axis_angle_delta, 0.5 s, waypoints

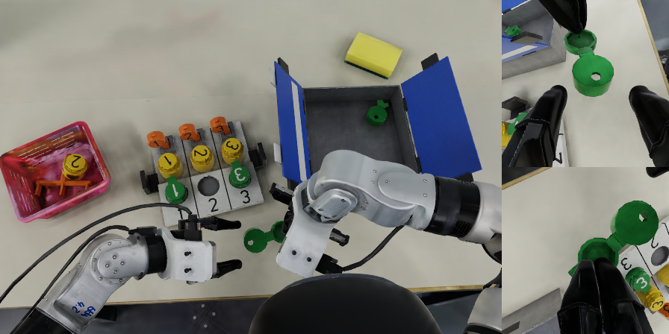R 231 -10 110, -5 29 -96, 40 88 24, 5. L 213 74 106, 18 -87 -46, -91 2 -40, 45. Camera 76 54 682, 41 -2 -91, -4 -100 0

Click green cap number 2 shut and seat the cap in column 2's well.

right position: 0.0 0.0 0.1; rotation: -0.08 -0.99 0.13 0.1; gripper: 0.0
left position: 0.3 -0.4 0.2; rotation: -0.20 -0.89 0.41 1.0; gripper: 4.4
